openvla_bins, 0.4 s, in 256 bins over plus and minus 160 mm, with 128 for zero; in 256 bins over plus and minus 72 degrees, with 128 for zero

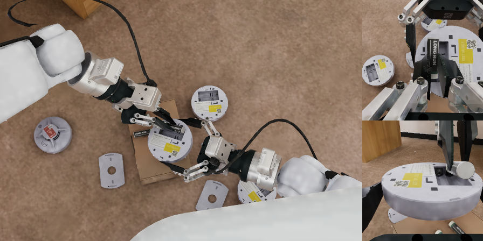R -29 43 1010, -92 -28 28, 36 -89 28, 97. L -21 12 992, 66 46 60, -36 89 -28, 13. Camera 1192, 0 -30 -95

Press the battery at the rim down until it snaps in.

128 128 128 128 128 128 146 127 128 129 129 128 127 73
